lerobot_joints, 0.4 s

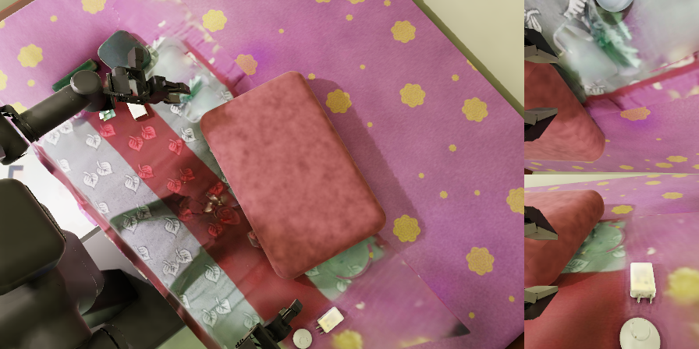R joints 30 -24 -18 -97 -119 17 -25, 328 -421 133, 71 7 -70, -70 -1 -71, 55. L joints 3 28 3 -81 113 29 31, 455 316 133, 63 -31 -71, 66 -25 70, 53. Camera 344 -256 1368, 12 16 -98, 80 -61 0
{"right_j1.pos": 30.5, "right_j2.pos": -24.2, "right_j3.pos": -17.7, "right_j4.pos": -97.4, "right_j5.pos": -118.7, "right_j6.pos": 16.6, "right_j7.pos": -24.8, "right_grip.pos": 52, "left_j1.pos": 2.8, "left_j2.pos": 28.0, "left_j3.pos": 2.7, "left_j4.pos": -81.4, "left_j5.pos": 113.2, "left_j6.pos": 29.1, "left_j7.pos": 31.1, "left_grip.pos": 50}

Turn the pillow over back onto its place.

{"right_j1.pos": 38.4, "right_j2.pos": -23.6, "right_j3.pos": -22.5, "right_j4.pos": -105.3, "right_j5.pos": -121.3, "right_j6.pos": 17.3, "right_j7.pos": -26.7, "right_grip.pos": 100, "left_j1.pos": 10.5, "left_j2.pos": 29.7, "left_j3.pos": 7.8, "left_j4.pos": -90.7, "left_j5.pos": 116.6, "left_j6.pos": 29.2, "left_j7.pos": 34.0, "left_grip.pos": 100}
